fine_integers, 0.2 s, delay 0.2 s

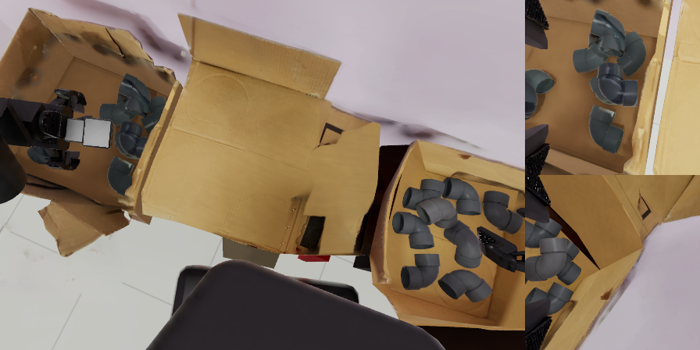R 300 -423 171, 58 33 -74, 49 -87 0, 82. L 391 451 147, 27 12 -96, -96 2 -27, 82. Camera 161 28 864, 24 3 -97, 11 -99 0
30019,-42257,17062,-26863,-7101,-10294,8224,39072,45052,14747,-20212,20211,-1476,8219

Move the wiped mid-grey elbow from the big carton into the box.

29983,-41785,17891,-26799,-7184,-10324,8240,39073,45048,14740,-20204,20221,-1478,8236
